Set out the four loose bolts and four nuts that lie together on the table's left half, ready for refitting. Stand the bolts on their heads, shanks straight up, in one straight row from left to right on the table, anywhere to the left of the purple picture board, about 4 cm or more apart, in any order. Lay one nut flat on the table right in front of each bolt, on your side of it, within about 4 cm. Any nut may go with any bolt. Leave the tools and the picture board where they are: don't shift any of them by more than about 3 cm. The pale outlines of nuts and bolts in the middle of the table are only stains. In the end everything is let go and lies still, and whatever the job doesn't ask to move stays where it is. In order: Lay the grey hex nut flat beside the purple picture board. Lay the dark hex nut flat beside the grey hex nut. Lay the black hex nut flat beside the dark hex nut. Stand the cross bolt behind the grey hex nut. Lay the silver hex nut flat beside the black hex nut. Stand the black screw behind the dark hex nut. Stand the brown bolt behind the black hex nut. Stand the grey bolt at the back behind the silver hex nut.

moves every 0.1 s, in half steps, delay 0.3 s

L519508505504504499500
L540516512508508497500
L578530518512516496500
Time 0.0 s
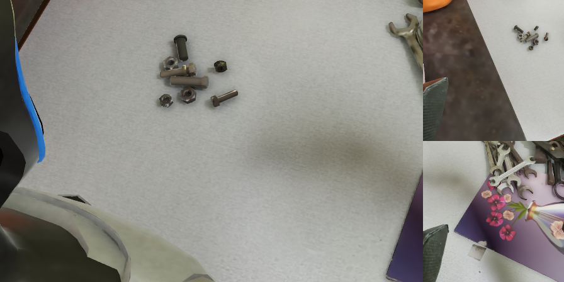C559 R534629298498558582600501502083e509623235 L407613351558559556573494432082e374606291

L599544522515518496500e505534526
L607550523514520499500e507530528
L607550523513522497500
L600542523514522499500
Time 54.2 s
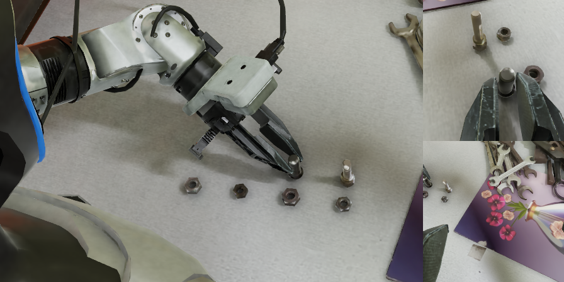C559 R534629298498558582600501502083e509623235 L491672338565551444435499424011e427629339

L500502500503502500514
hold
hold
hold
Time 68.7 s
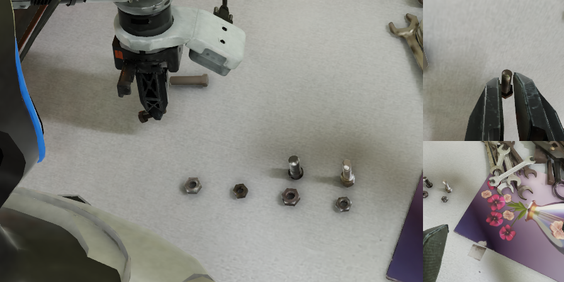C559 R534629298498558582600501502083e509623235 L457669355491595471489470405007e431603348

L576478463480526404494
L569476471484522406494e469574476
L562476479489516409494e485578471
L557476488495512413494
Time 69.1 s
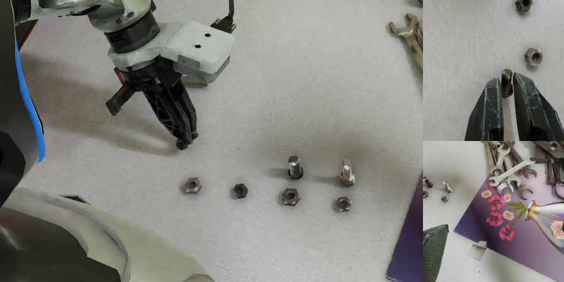C559 R534629298498558582600501502083e509623235 L465670348526585454460466415007e419608347

L549476494499508427494
L534482498499502444494
L521494507501498466494
L513504507500496480494
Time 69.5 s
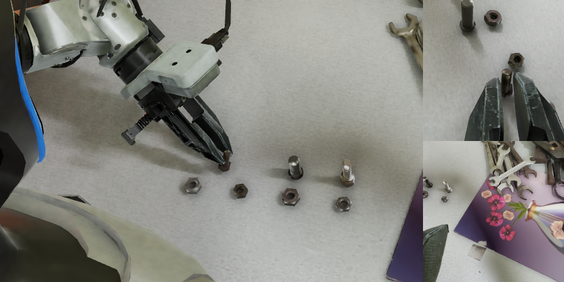C559 R534629298498558582600501502083e509623235 L475671341559555441437486424007e416623342

L509500508499496488494
L505494506498496491494
L502494503498496494494
L504494502498496497494
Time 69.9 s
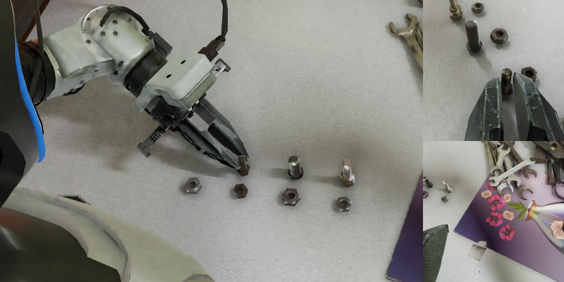C559 R534629298498558582600501502083e509623235 L478672341566544440433497425007e421629339

L504494502
L503494500496496495494
L503494500
L503494500
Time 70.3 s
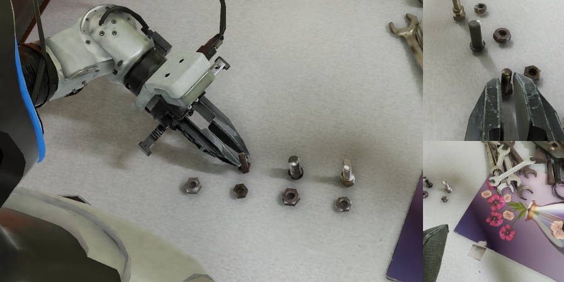C559 R534629298498558582600501502083e509623235 L478672341567544440434499425007e422630339

L503494500
L503496500
L503496500
hold
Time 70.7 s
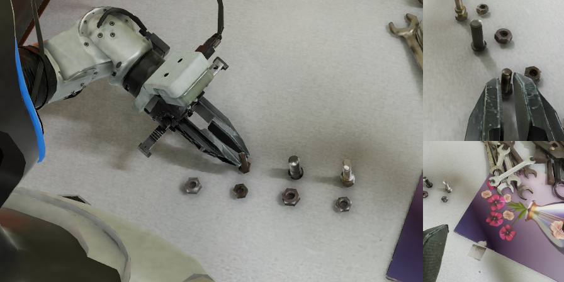C559 R534629298498558582600501502083e509623235 L478672341568543441435498424007e422630338

hold
hold
L502504499
L502508499503500498494
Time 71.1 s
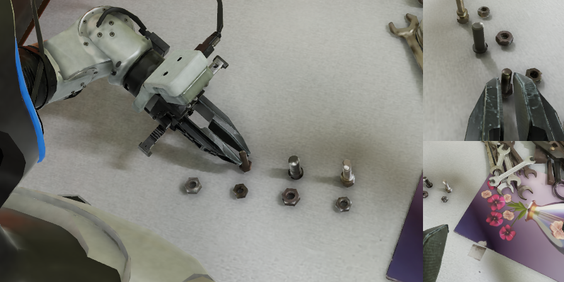C559 R534629298498558582600501502083e509623235 L479672342569542441435499424007e422630338

L500506500
L498504501
L497504500501502502518
L497504500501502502518
L497502500501502502513
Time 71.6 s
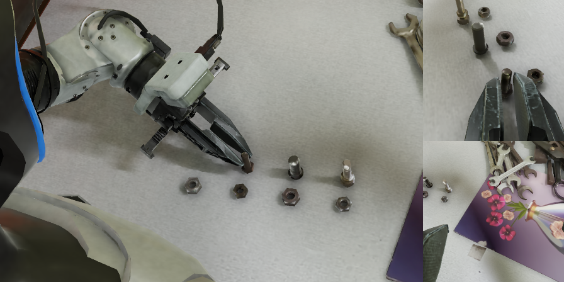C559 R534629298498558582600501502083e509623235 L479672341569541441435500424007e422631338

hold
hold
hold
hold
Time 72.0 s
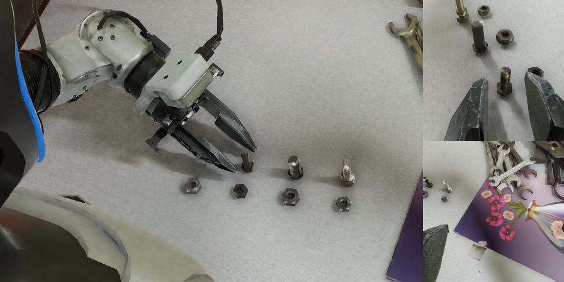C559 R534629298498558582600501502083e509623235 L479673341569542441435500424023e423631338

L495488507
L489478511
L483462514
L484452512
L486460521502494509500
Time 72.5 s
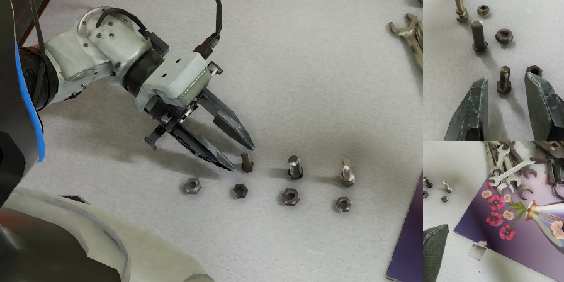C559 R534629298498558582600501502083e509623235 L478672342569543441435501424023e422630338

L489472529505486519500
L480490552512470541500
L469504570517458558500
L457520587524446565500
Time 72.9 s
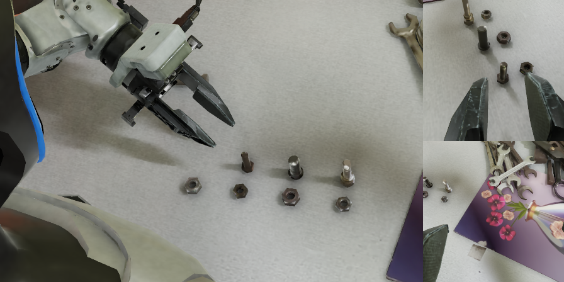C559 R534629298498558582600501502083e509623235 L474665347568546444436500423023e415624341

L454532590527440563500
L457540577524444550500
L465540566523452538500
L478526540513470520500
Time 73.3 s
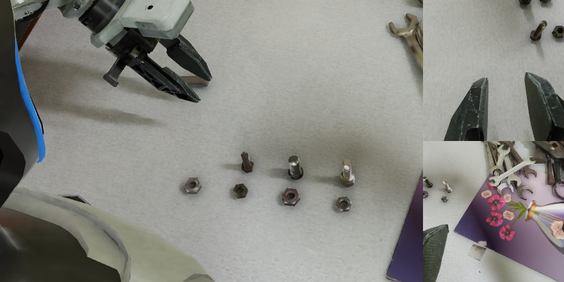C559 R534629298498558582600501502083e509623235 L469665360561573469460494409023e410613344

L489508521507486509500
L497498510
L499498508
L501496507
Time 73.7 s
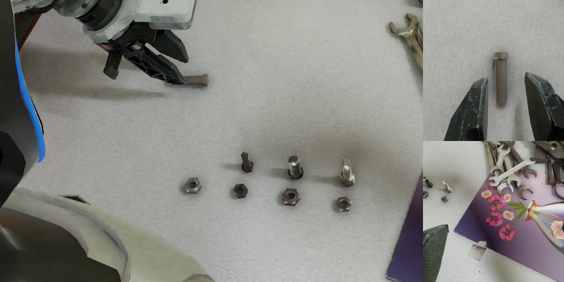C559 R534629298498558582600501502083e509623235 L463671369549587490484498401023e410611345

L501496507
L502496506
L501496504
L502498503
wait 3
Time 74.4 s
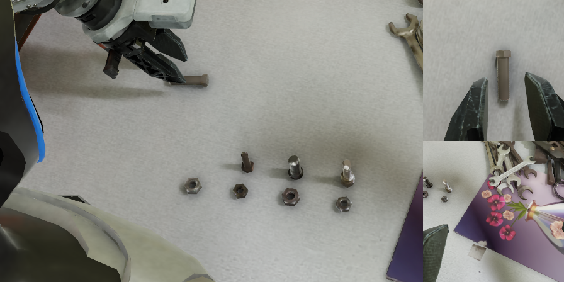C559 R534629298498558582600501502083e509623235 L463671370548587491485499401023e410610345

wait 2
L498516501
L498534504500496500500
L498538501
L499530498
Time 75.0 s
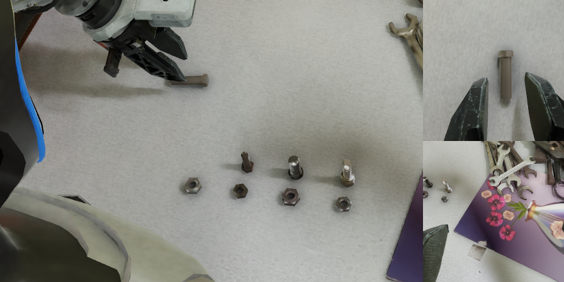C559 R534629298498558582600501502083e509623235 L463671370548587492485499401023e410611345

L498516497
L498510497
L495506497
L495506497
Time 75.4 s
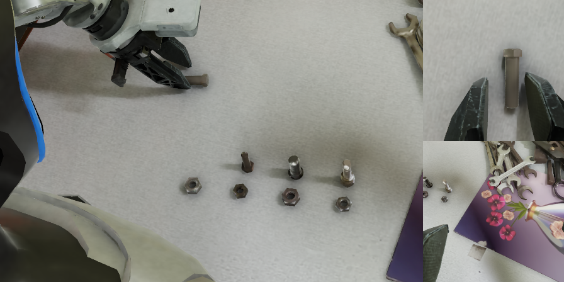C559 R534629298498558582600501502083e509623235 L464676371549587493487500401023e411614345

L495504494498502501476
L495504494498502501476
L496502495498502501489
L498502497498500501490
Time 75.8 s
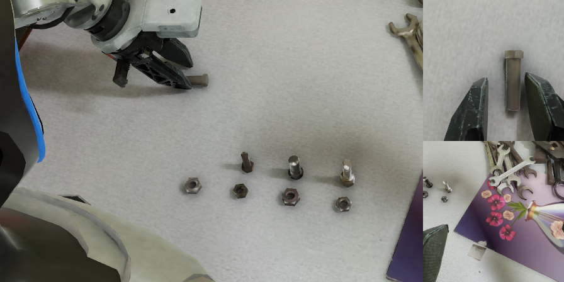C559 R534629298498558582600501502083e509623235 L464676371549587494488500401017e411614345

L498480497498500501490
L499458498
L528454491
L561462480499504498490
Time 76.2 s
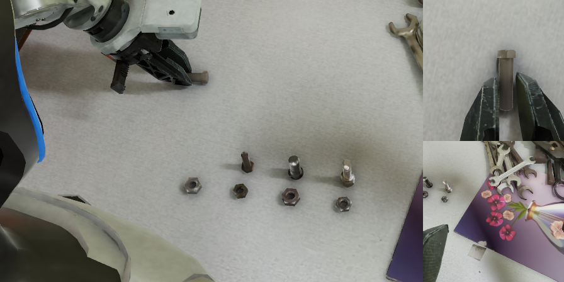C559 R534629298498558582600501502083e509623235 L463676371549587493487500401011e411613345

L604482467499508498490
L628496463500508497490
L613512469500504497490e592532497
L580518485502500499490e573530489
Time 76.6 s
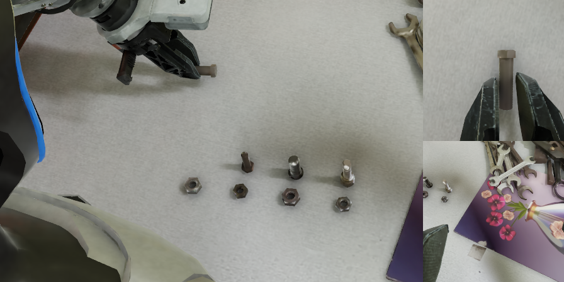C559 R534629298498558582600501502083e509623235 L469670368547588492484499401011e414611346

L536520507
L517520509
L506514508
L507508505
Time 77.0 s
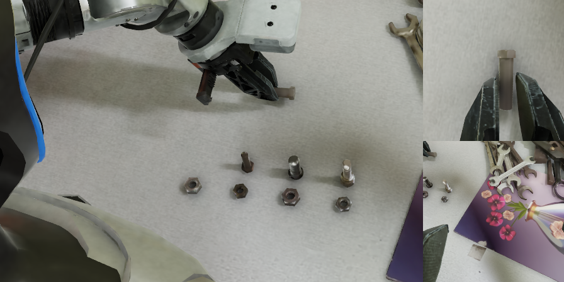C559 R534629298498558582600501502083e509623235 L488673361548587488479498402011e428616346

L507502502
L504500502
hold
hold
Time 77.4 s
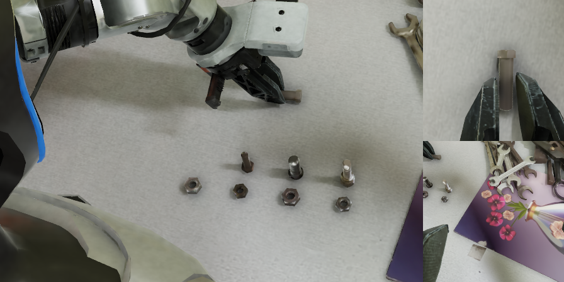C559 R534629298498558582600501502083e509623235 L489676362548587489480499402011e430617345

hold
L502500499501500502514
L502500499500500500513
L500500500500500500510
hold
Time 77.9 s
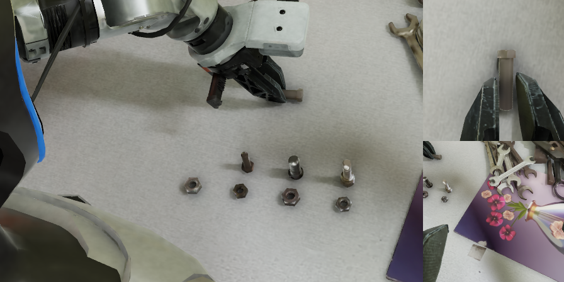C559 R534629298498558582600501502083e509623235 L489676362548587489480499402011e430618345

L503476500
L501454502
L502460499497500487500
L505478493492500473500
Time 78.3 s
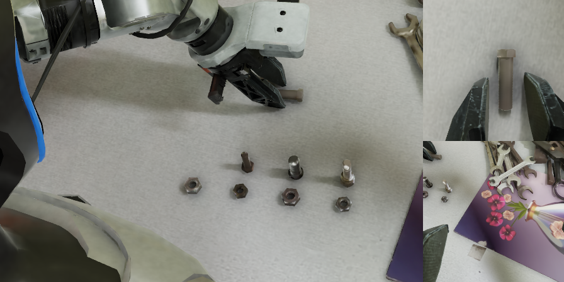C559 R534629298498558582600501502083e509623235 L489676362548587489480499402022e430617345

L508490494490500455500
L510488497489500445500
L513484500490502449500
L517480505494502457500
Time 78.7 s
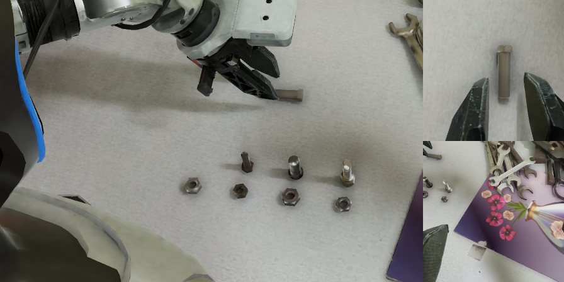C559 R534629298498558582600501502083e509623235 L488672362554583488480499402022e426617345

L511482507497500474500
L507486502499498486500
L506488501498500494500
L503492500
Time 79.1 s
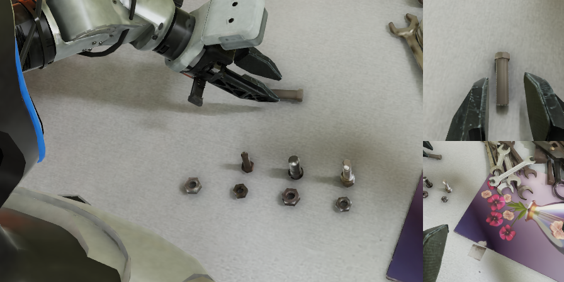C559 R534629298498558582600501502083e509623235 L488672362573566484479499402022e420623343

L504494502
L504492502
L504494502
L501496502
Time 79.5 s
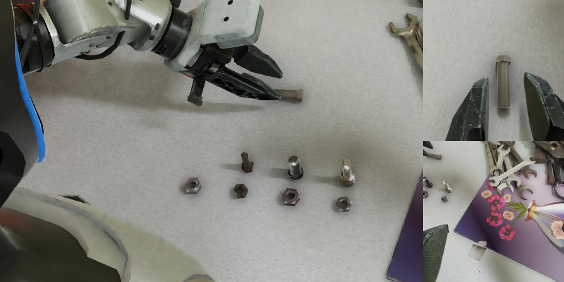C559 R534629298498558582600501502083e509623235 L489672362575564483479499402022e420624342

hold
hold
hold
hold
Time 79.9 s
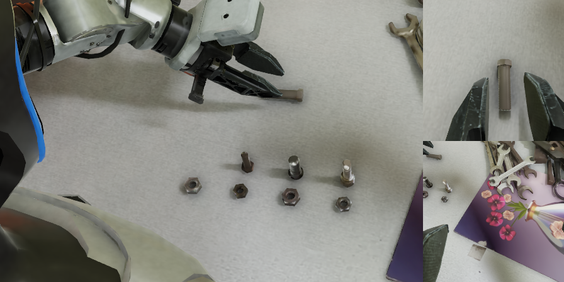C559 R534629298498558582600501502083e509623235 L489671362576563483479499402022e420624342

L497516502
L494532505
L494536502
L495534497
L496522495
L497516492
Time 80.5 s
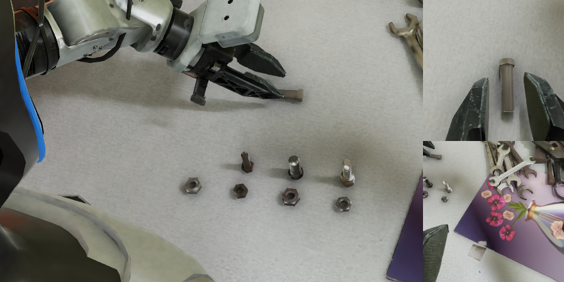C559 R534629298498558582600501502083e509623235 L489673363577562483480499402022e421625342

L495512494
L495510494
L495508494500502503478
L495508494500502503478
